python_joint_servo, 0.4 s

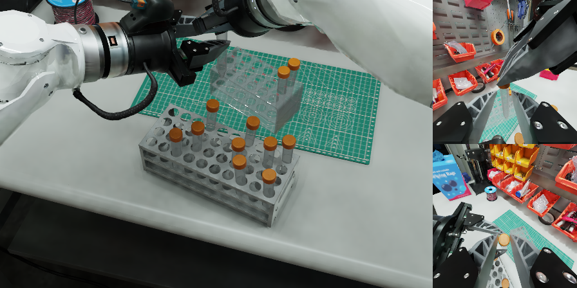R joints 35 -75 -19 -73 131 45 -12, 585 114 272, 52 49 -69, 69 -73 0, 20. L joints 21 -23 -31 -98 -72 25 -24, 585 123 236, 63 -71 -30, -76 -64 -7, 26. Camera 13 0 765, 58 13 -80, 21 -98 0
right.servo_j([0.604, -1.301, -0.340, -1.275, 2.286, 0.784, -0.215])
right.gripper.move(0.020)
left.servo_j([0.373, -0.405, -0.537, -1.717, -1.261, 0.438, -0.412])
left.gripper.move(0.026)

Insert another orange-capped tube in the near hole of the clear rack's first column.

right.servo_j([0.624, -1.271, -0.360, -1.321, 2.451, 0.731, -0.438])
right.gripper.move(0.014)
left.servo_j([0.434, -0.227, -0.541, -1.817, -1.316, 0.366, -0.458])
left.gripper.move(0.027)
